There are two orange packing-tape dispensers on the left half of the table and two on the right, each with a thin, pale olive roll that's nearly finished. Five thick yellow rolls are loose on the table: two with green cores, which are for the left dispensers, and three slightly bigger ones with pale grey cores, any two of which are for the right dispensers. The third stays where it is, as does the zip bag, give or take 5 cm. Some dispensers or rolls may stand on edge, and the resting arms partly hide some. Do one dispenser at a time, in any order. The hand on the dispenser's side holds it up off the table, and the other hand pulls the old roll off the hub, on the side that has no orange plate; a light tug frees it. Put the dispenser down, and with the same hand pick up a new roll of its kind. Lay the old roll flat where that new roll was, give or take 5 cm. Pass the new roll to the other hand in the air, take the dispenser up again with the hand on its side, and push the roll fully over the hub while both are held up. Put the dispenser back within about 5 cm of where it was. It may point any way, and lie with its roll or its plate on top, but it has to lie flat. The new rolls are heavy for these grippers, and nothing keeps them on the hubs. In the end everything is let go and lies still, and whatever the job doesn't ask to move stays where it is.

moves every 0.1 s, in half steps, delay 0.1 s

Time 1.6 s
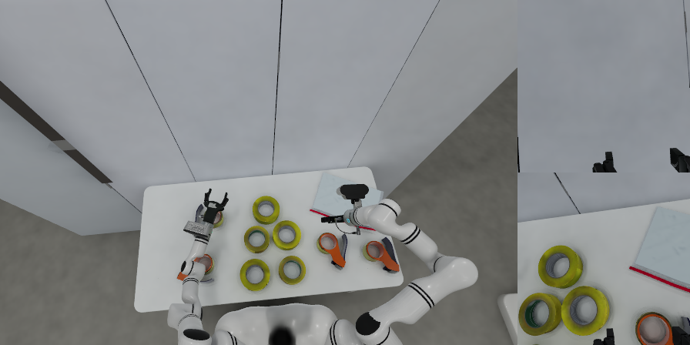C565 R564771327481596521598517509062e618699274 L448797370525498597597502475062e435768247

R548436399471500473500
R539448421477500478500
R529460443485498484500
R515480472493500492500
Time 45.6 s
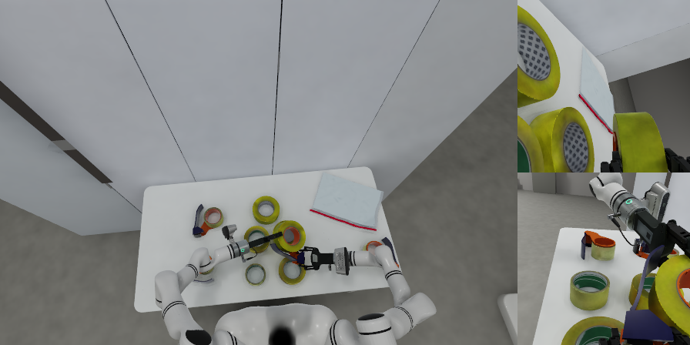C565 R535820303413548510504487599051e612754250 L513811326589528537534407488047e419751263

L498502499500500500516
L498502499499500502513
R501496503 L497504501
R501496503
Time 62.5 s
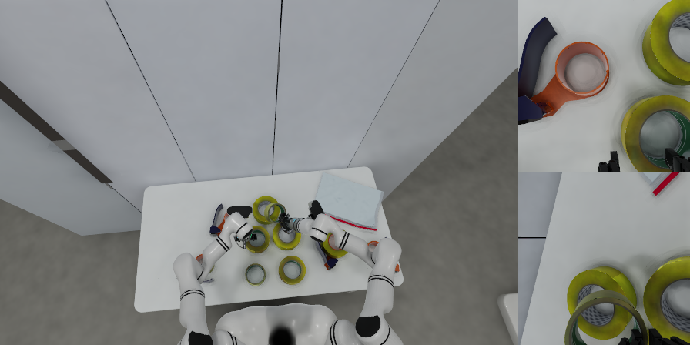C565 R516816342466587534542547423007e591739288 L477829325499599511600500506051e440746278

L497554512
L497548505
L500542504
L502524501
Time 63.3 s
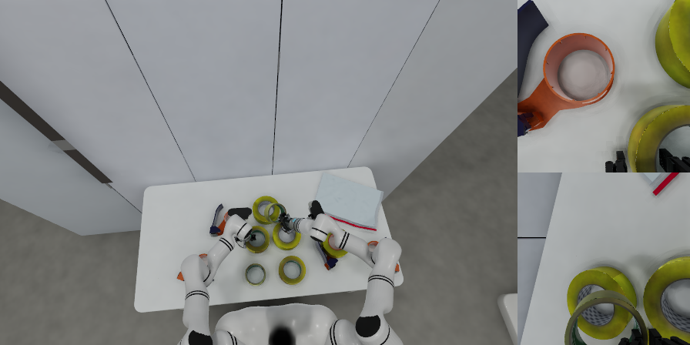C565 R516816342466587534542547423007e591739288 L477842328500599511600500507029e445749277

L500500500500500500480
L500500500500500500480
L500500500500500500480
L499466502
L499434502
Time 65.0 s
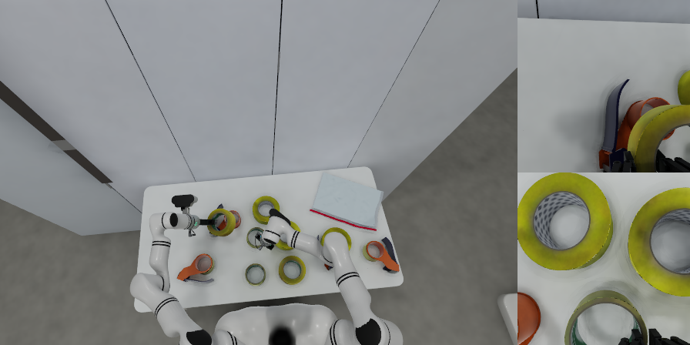C565 R497833322490599510576514437007e553737292 L438818341528593525596471497021e412739267

R503524499 L504496502
R504508500 L501496503
R504502502500500500520
R502502501500500500520
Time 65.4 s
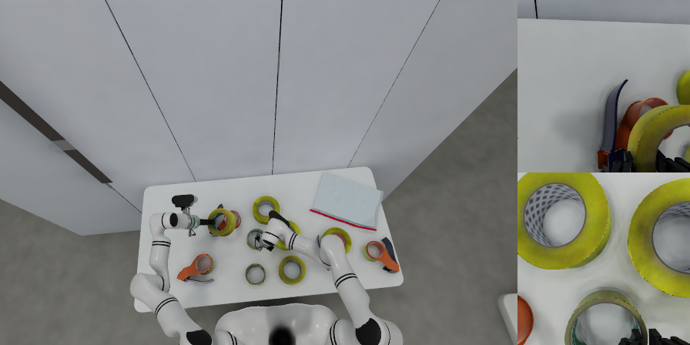C565 R497837321491599510576514437009e551739291 L438817341529592525596471497021e412739267

R502500501500500500515
hold
hold
hold
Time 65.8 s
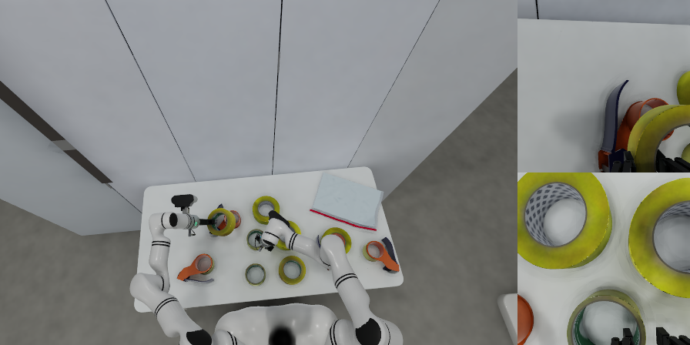C565 R497837321490599510576514437025e552739291 L438817341529592525596471497021e412739267

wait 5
R503470499
R505440498503500504500
R494444522513492519537
R488462539520484532537
R485468555526480543524 L523500489499492497490
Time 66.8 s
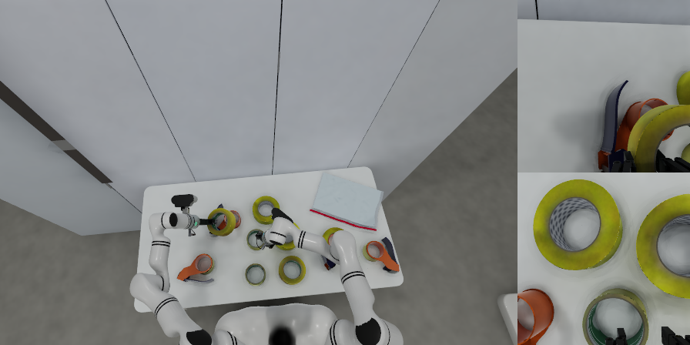C565 R496827324481597516577525441047e562737293 L438817341529592525596471497021e412740266

R479468563532476553506 L543500478497484492490
R482462558533478556500 L566506463496482489490
R481454544534478554500 L575508454496478489490
R481438511538480551500 L568506459498484490490
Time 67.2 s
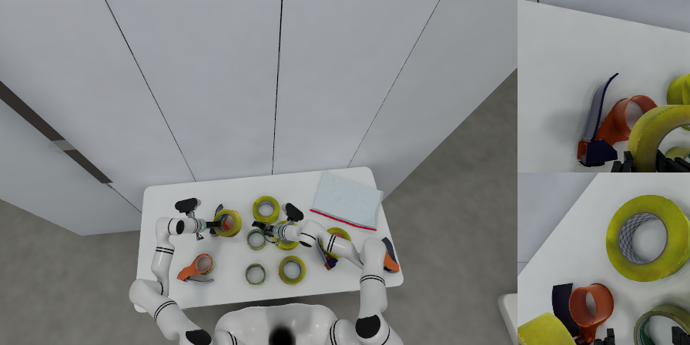C565 R491819336443576530569565467061e585743288 L448816337530591527593465512021e411743262

R487430485542484546500 L551506471499488493490
R494452446545484541500 L525506485499494497490
R508474426548488538500 L512504493
R501504436536492526500
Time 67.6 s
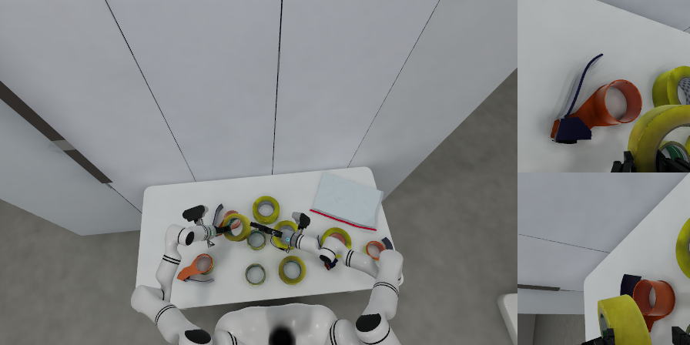C565 R488806332418540541545589503061e598747279 L456817332532590529591462519021e411748258

R484512464523496517500
R461510497511498510500
R451518519
R449510524
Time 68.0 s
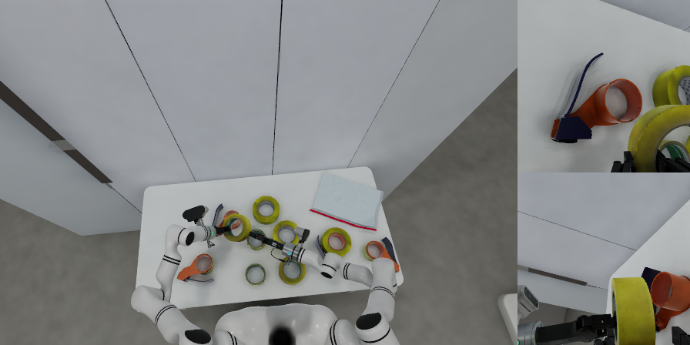C565 R484809327413525543535592517061e595754274 L456817332532590529591462519021e411748258

R455510521e455518505
R475504510e477514498
R493502506
R499500502500502500460
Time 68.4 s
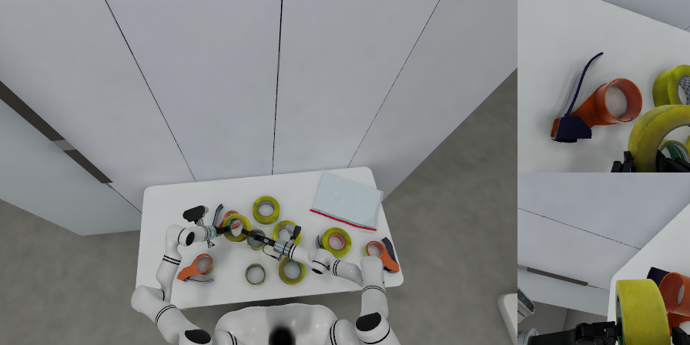C565 R477810330413524543534592517061e587757276 L456817332532590529591462519021e411748258

R498500499500500500460
R496498498499500502460
R498500499500500500460
R498500499500500500460
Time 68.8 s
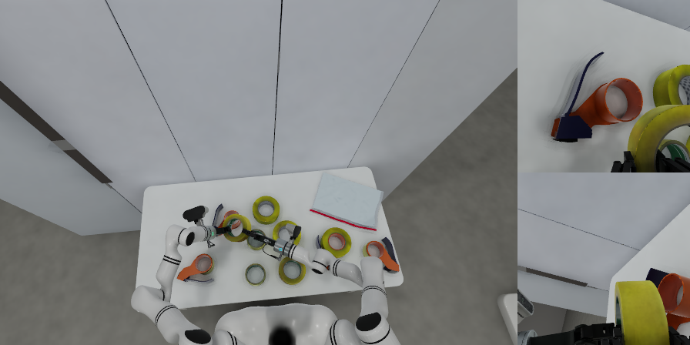C565 R477810330413524544535592518047e587757276 L456817332532590529591462519021e411748258

R498498499500500500460
hold
hold
hold
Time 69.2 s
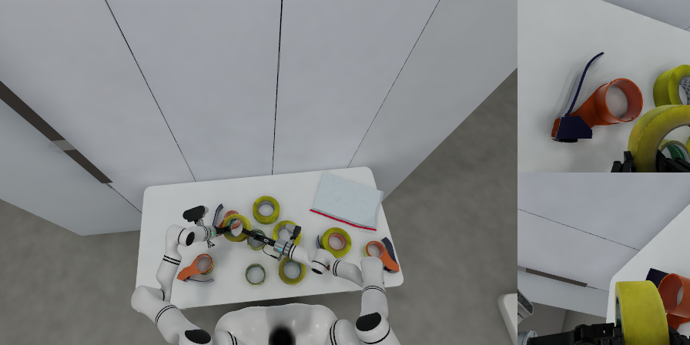C565 R477810330413525544535592518047e587757276 L456817332532590529591462519021e411748258

hold
L500498500500500500531
L500498500500500500531
L498500499500500500524
L496502500500500500506
L496502498
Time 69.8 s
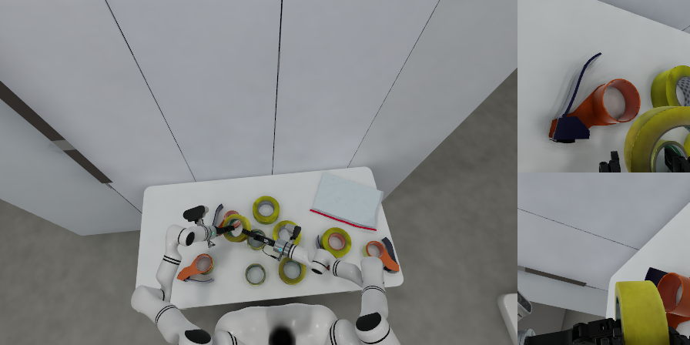C565 R477810330413525544535592517047e587757275 L457817332533590529590461518050e411748258

L495504497
L496502498
L487470490
L476440480
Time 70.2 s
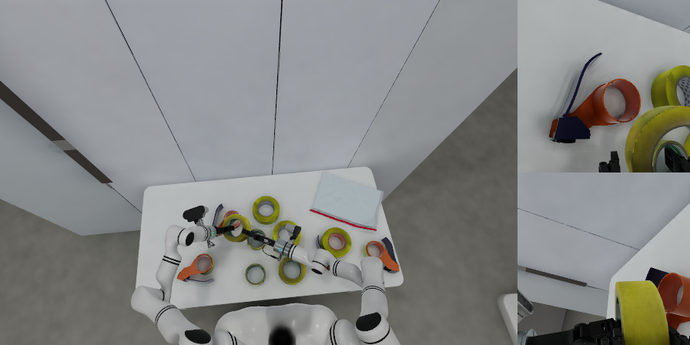C565 R477810330413525544535592518047e587757275 L456816331533590529590461519050e411747257

L453444478502498514511
L435464474502494528511
R508476517492504512490 L422498472508492544507
R516452532484506525490 L414526472512490554500
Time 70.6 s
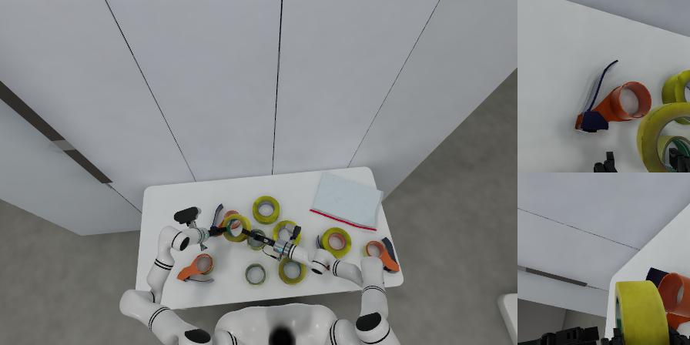C565 R477809330413524544533593516047e588757276 L445807327518593532594474523060e406743255

R526430552477510534490 L450560483516496545500
R529420560475512539490e513486510 L487582500520500534500
R524430551480510533490e510494502 L526594501524504520500
R521448539487508523490 L547592504529508514500
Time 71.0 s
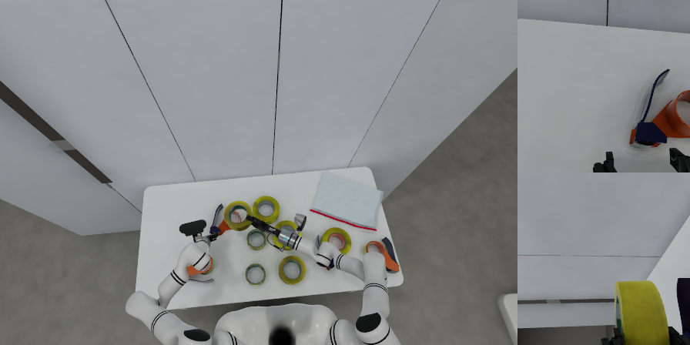C565 R481794340412509547508600497047e589753279 L435819326487588546597501526061e408750249

R514476522493504510490 L549558486527508504500
R505492509 L542524471525508499500
L522506482514504498500e515524445
R503502504 L512508488e510512478
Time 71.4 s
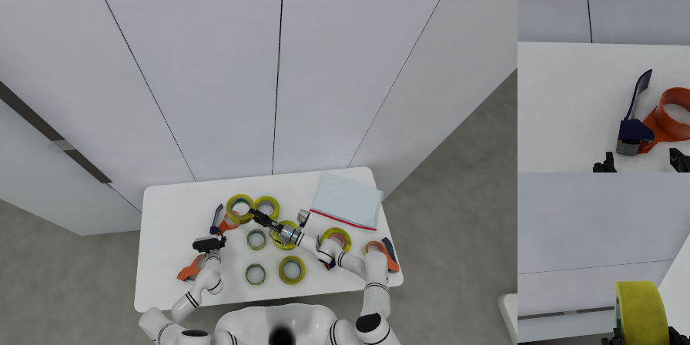C565 R483789343413504549500600492047e590752279 L442828325486577563598501521061e414760237

R503502504 L504500500
R503502504
hold
hold
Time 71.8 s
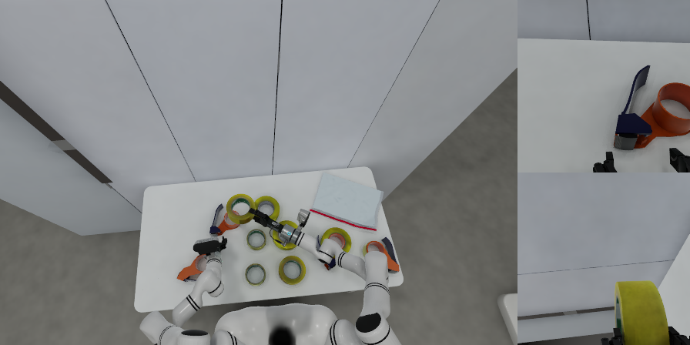C565 R484789344413504549501600492047e590752279 L442829324486577563598500521061e415762235

hold
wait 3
L493514523
L489528546
L488534549
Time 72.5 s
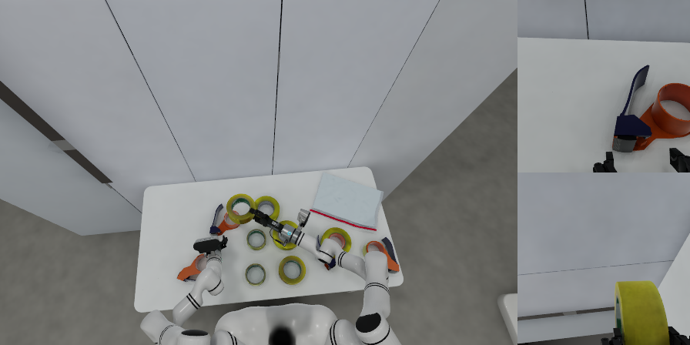C565 R484790344413504549501600492047e590752279 L442831327487577563598500521061e416762236

L491534542
L493532534
L494528531
L499516517
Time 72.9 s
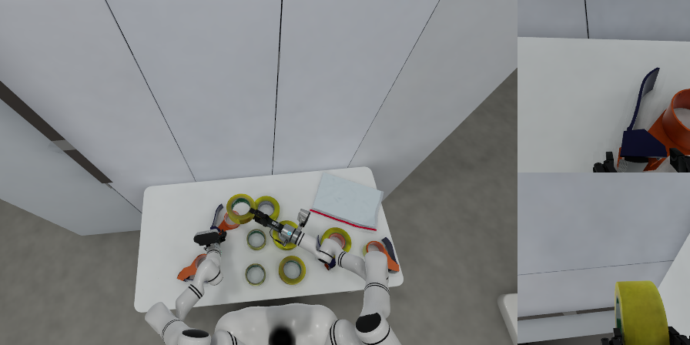C565 R484790344413504549501600492047e590752279 L440838335487577563598500521061e418762241

L499504506e508506497
L499500502500500500460
L499502497500500500460
L498502499500500500460
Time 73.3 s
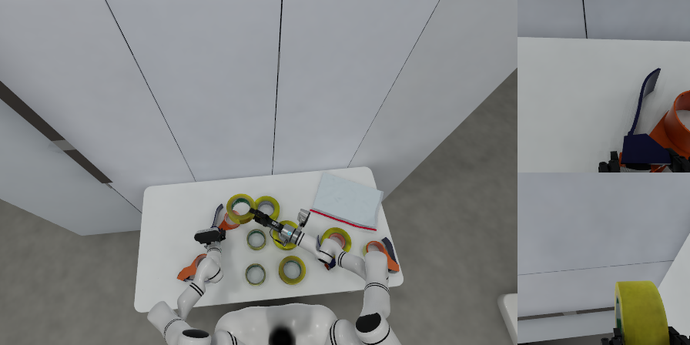C565 R484790344413504549501600492047e590752279 L440839337487576563598500520051e420763242

L498502499500500500460
L498502499500500500460
R489498504490500506490 L499468497
R479494508481498513490 L501434498499502497490
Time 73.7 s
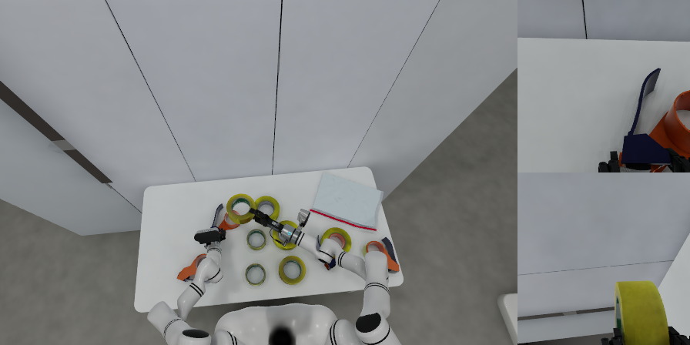C565 R484790344413505549500600490047e589752280 L440838336487577563598500521051e418762242

R472492507482496516490 L514398507501518485490
R473492505483498512490 L524380505501534474490
R486496502491500505490 L516388508502532477490e417412494
R494498499 L509410509502528481490e440420496
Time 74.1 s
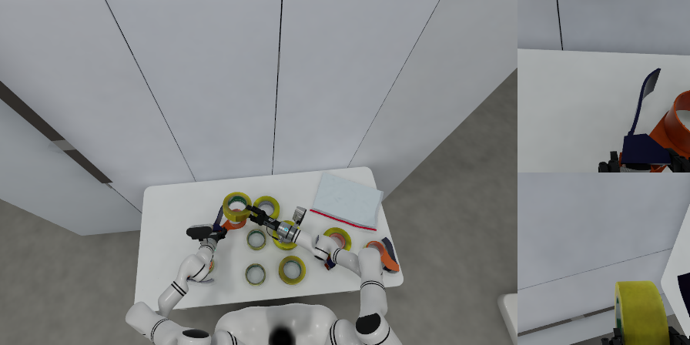C565 R479789346412503547492597477047e585752282 L445820335508579561599486505051e406751242

L506450507502514487490
R496498498 L491478509
R497496496 L498496504
R497496496 L500496504
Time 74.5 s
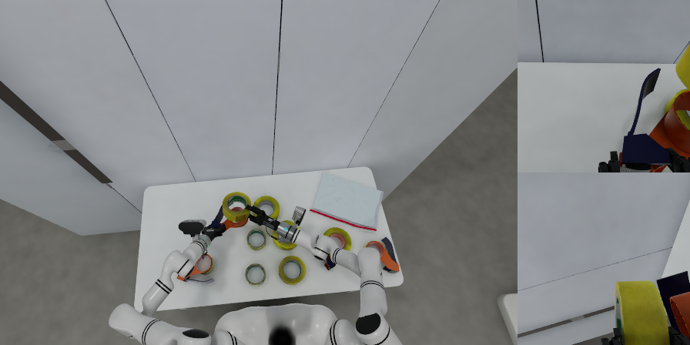C565 R479789346412503547491597477047e585752282 L446812335519578560598479497051e399742241

L500496504
L501496503
L501496503
L501496503
L501496503
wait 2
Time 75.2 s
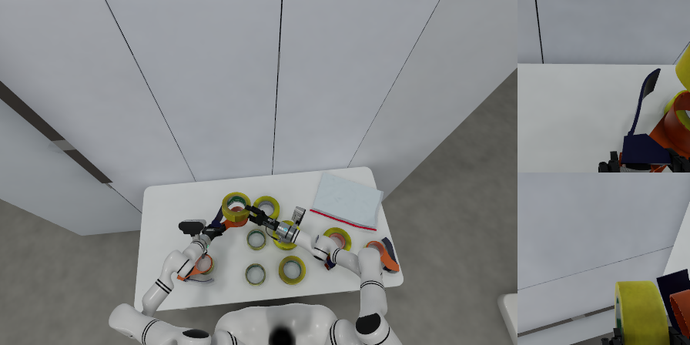C565 R479788345412503547491597477047e585752282 L446812335519578560598479496051e399742242

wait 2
R498518499
R497538496498500499490
R496542494
R500532496
R500524496502498496490
